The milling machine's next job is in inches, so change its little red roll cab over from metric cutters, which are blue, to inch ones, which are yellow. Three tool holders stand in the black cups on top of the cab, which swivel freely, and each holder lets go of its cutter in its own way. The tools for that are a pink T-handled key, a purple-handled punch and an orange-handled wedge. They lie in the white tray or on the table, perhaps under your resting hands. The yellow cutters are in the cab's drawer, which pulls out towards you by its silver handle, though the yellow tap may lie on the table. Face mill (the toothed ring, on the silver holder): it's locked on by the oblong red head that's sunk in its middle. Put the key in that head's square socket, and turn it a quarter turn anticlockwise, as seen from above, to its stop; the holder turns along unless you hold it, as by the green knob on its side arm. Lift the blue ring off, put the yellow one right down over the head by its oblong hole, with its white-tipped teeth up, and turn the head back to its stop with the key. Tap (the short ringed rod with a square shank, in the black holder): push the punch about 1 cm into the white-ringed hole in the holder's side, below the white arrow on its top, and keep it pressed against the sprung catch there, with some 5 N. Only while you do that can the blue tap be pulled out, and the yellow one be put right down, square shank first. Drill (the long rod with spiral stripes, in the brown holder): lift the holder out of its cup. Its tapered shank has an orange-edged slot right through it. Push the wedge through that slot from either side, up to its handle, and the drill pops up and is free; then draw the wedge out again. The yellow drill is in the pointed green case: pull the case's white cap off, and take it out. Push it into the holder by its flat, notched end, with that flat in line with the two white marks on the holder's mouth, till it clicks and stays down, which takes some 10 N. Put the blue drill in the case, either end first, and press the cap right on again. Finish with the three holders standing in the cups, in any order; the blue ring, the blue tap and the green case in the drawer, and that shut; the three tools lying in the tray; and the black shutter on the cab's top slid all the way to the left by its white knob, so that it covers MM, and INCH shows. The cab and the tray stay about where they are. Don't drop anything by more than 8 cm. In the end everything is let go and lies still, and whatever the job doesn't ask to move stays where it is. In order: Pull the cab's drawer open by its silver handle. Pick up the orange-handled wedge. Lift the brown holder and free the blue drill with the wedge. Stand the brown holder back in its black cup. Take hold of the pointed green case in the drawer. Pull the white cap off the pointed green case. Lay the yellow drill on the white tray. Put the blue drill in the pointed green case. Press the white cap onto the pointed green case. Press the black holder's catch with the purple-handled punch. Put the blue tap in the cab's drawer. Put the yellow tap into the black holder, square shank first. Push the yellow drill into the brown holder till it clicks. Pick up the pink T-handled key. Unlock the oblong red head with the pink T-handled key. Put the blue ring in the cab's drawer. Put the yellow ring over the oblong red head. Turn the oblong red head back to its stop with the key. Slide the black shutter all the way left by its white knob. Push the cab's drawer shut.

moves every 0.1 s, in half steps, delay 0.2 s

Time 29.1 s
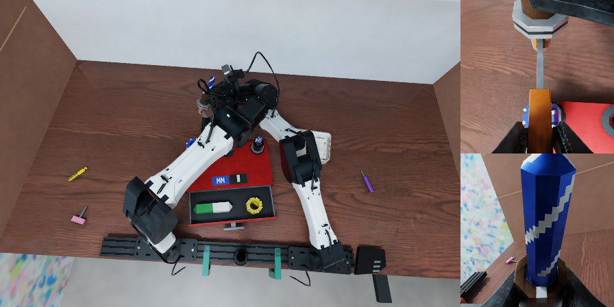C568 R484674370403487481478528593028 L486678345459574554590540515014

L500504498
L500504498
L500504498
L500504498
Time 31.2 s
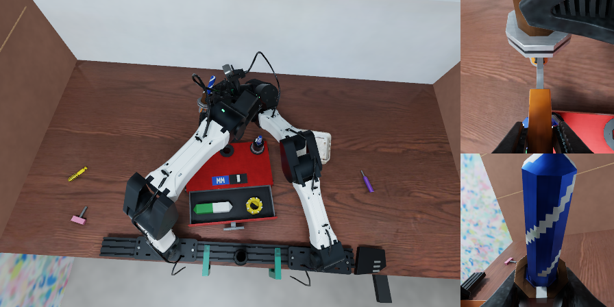C568 R485674371403487482479528594028 L484682351460575553591539513014

L491506539
R498500496 L485508543
R496498494 L487506539
R496496494 L488502531
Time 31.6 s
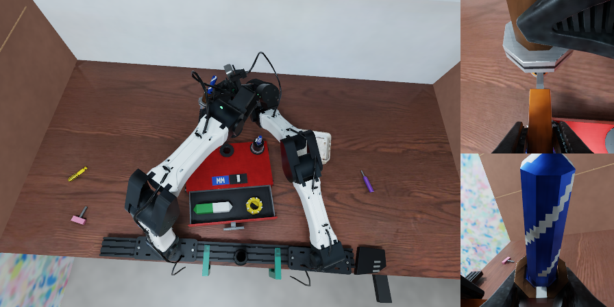C568 R486675371402487482479526594028 L484683355461575554591539511014

R498494494 L488498525502496504490
R498494494 L487496523504496504490
R498494494 L487496523504496504490
R498494494 L487496521504496504490
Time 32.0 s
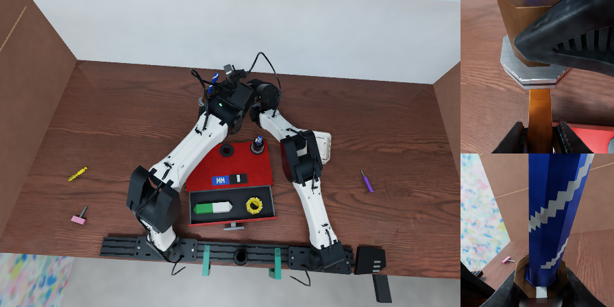C568 R486675371402487482479527594028 L484684356461575554591540511014

R498496494 L489490517506494502490
R498494494 L491486513508494499490
R498496494 L496482504508492495490
R498496494 L502476496508492493490
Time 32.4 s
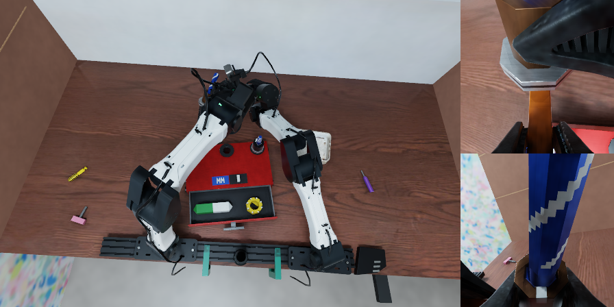C568 R486675371402487482479528594028 L484684356461575554591540510014

R498496496 L503476486507490491490
R500494498 L507474480507490489490
R504492502 L508468471509490489490
R506490506 L510464463509490491490
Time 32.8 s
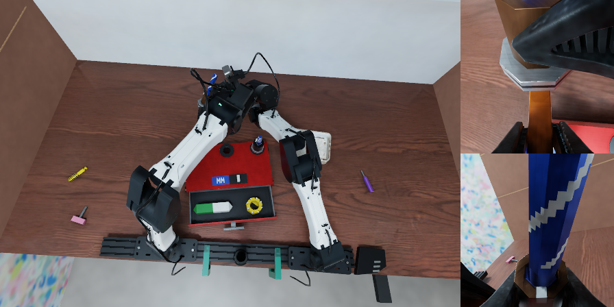C568 R484676370403488480477530593028 L483684355460576551591540512014

R509488509504506504490 L513454455512492493490
R509490515504508506490 L517446449514496493490
R507492518502510506490 L517450461514498493490
R507498520500510506490 L518456463512498493490
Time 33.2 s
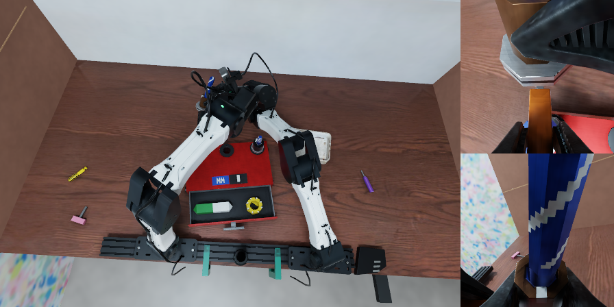C568 R483675367403490477475529592028 L483683350458575550590540516014

R507502516500508504490 L518464463510498493490
R503502510 L516468467510498493490
R500502504 L512470473510498493490
L508474475506498496490
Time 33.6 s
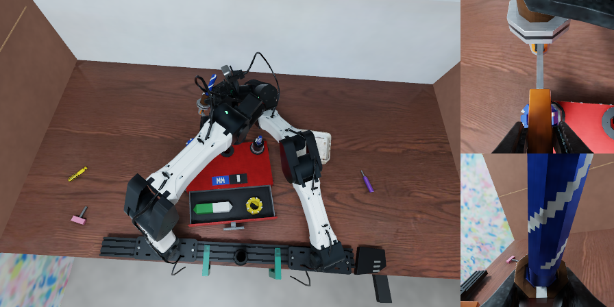C568 R484674370403487481478528594028 L486680345459575551591539516014

L508478475
R498502496 L508478475
R498504496 L509478477506500498490
R498502496 L508478475
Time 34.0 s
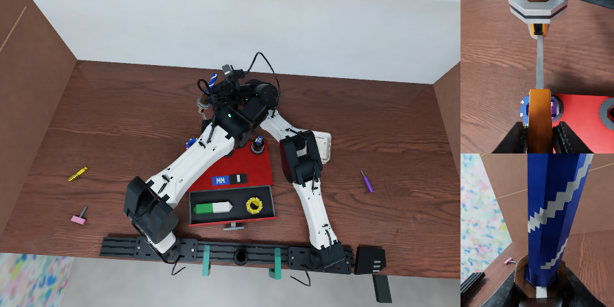C568 R484674370403487482479527594028 L487680342459576550591539516014

R498502496 L505478480506498498490
L501478484506498498490
L499478488506498498490
L499476490506498498490
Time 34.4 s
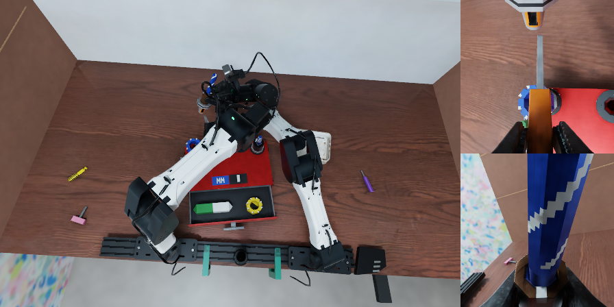C568 R484674370403487482479528594028 L488680340459576550591540515014

L501476492508498495490
L504476494508498495490
L502478496508498495490
L500482500506500498490
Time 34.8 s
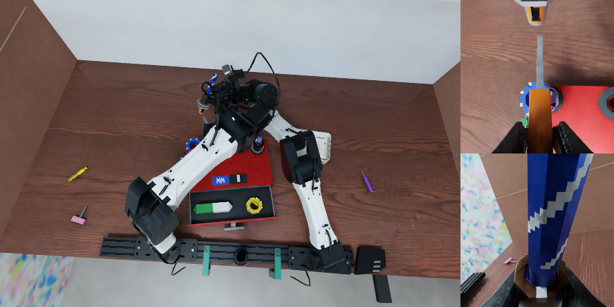C568 R484674370403487482479528594028 L488679339458576550591539515014

L500486502
L502490502
L502494502
L502496502
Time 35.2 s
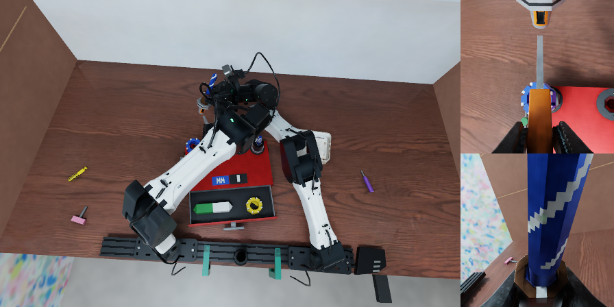C568 R484675370403487481479528594028 L488677339459575551591538517014

hold
hold
hold
hold
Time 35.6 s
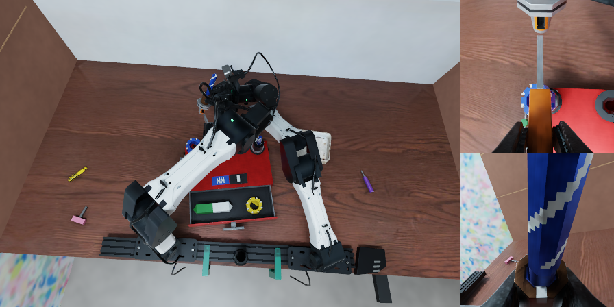C568 R484675370403488481478528594028 L488677339459575552591538517014

R494486494500508500490 L497512488504504498490
R487474487502516500490 L494524476506508496490
R491470489514526497490 L487550459512512493490
R491464491528532496490 L485570451513514491490
R494470494534530498490 L483570453508512495490
R496484502536530496490 L483576457508512495490
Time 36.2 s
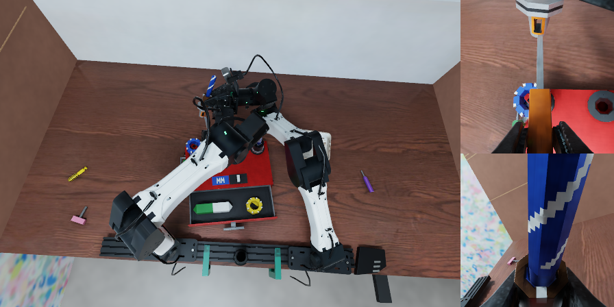C568 R484675368401494491489541591028 L488681335468573561595528516014

R496504506525532490490 L488584463512512493490
R494510506521532489490 L485590459512512495490
R494506502523530488490 L485592459512512495490
R496500500521530489490 L485594459514512495490
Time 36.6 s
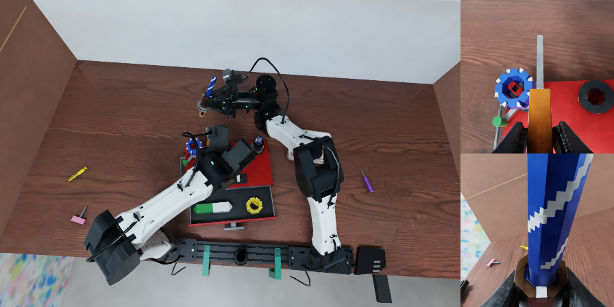C568 R484676368400501506506534594028 L488692329479568570598518513014

R500500498519530487490 L483596459514512495490
R504506496517532485490 L483598459516512493490
R506510494515534485490 L485598459517510491490
R504510498513528487490 L484582465512508497490
